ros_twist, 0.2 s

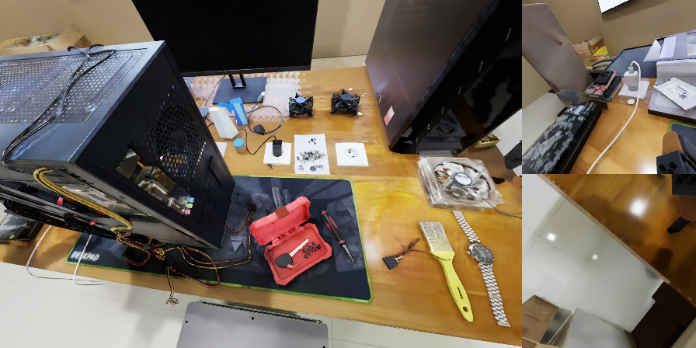R 596 -653 53, 17 16 -97, -98 9 -15, 32, tips -96 -78 145, -92 -109 148, -68 -126 146, -37 -90 42, -19 -109 35. L 510 471 113, 53 48 -70, 82 -51 27, 97, tips -95 63 158, -137 165 150, -113 186 147, -37 90 43, -19 109 34. Camera 283 -124 499, 51 17 -84, 12 -98 -12

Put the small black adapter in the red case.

right_twist: {linear: {x: 0.011, y: 0.027, z: -0.083}, angular: {x: -0.18, y: -0.04, z: -0.17}}
right_gripper: {position: 0.031}
right_thumb: {thumb_x: 0.000, thumb_y: 0.000, thumb_z: 0.000}
right_index: {index_x: 0.000, index_y: 0.000, index_z: 0.000}
right_middle: {middle_x: 0.000, middle_y: 0.000, middle_z: 0.000}
right_ring: {ring_x: 0.000, ring_y: 0.000, ring_z: 0.000}
right_little: {little_x: 0.000, little_y: 0.000, little_z: 0.000}
left_twist: {linear: {x: 0.000, y: 0.000, z: 0.000}, angular: {x: 0.00, y: 0.00, z: 0.00}}
left_gripper: {position: 0.096}
left_thumb: {thumb_x: 0.000, thumb_y: 0.000, thumb_z: 0.000}
left_index: {index_x: 0.000, index_y: 0.000, index_z: 0.000}
left_middle: {middle_x: 0.000, middle_y: 0.000, middle_z: 0.000}
left_ring: {ring_x: 0.000, ring_y: 0.000, ring_z: 0.000}
left_little: {little_x: 0.000, little_y: 0.000, little_z: 0.000}
